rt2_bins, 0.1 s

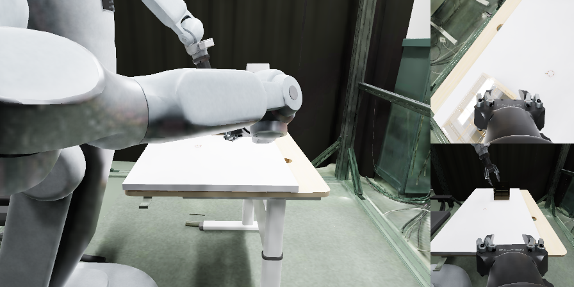R 406 78 168, 0 87 -50, 100 0 0, 72. L 332 599 162, 36 -10 -93, -77 -59 -24, 66. Camera 329 -678 403, 0 95 -31, 100 1 1

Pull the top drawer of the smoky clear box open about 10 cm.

0 128 128 128 128 128 128 74 123 136 128 121 123 147 105
